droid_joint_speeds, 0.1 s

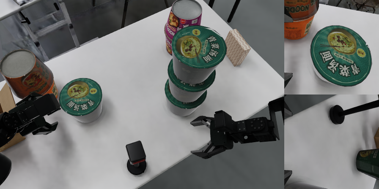R joints -52 -65 105 -103 -50 -6 2, 359 -159 40, 42 67 -62, 85 -53 0, 89. L joints -70 40 -91 -64 17 7 -33, 628 215 107, 43 -38 -82, -89 -7 -44, 85. Camera 234 87 781, 41 -21 -89, -46 -89 0

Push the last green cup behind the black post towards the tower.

[0.02, -0.01, 0.00, -0.05, -0.02, 0.01, -0.10, 0.17, 0.14, -0.33, -0.05, 0.49, -0.13, -0.20, 0.17, 0.31]
